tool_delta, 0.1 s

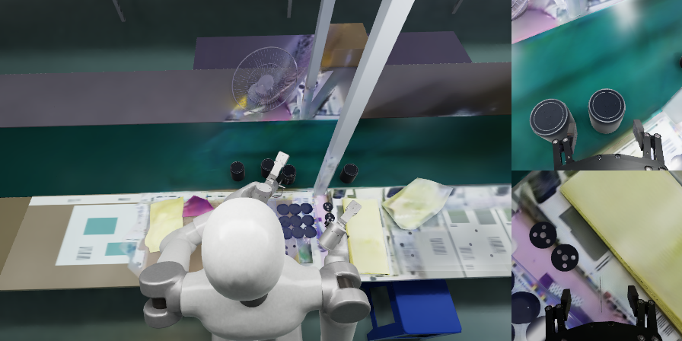R 333 1162 387, 33 86 39, 77 -1 -64, 70. L 108 1089 617, 38 59 71, 88 -1 -47, 70. Camera 1235, -1 86 50, 100 1 0

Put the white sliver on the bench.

R508498491501501500501 L500500500500500500501
